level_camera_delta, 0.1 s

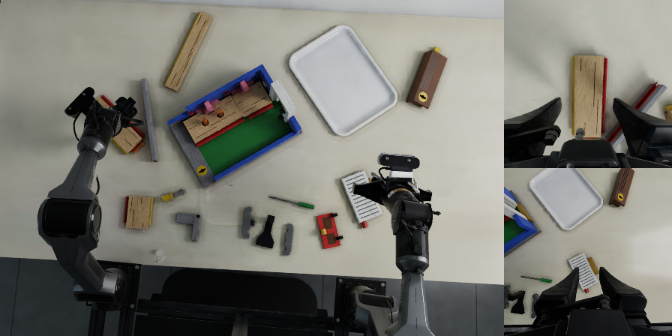R 301 1158 133, 3 92 40, 100 1 -9, 37. L -355 1274 293, -19 96 19, 69 -1 72, 92. Camera 1315, 0 99 14, 100 0 0

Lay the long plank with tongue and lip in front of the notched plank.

R500500500500500500501 L499510500499500500501
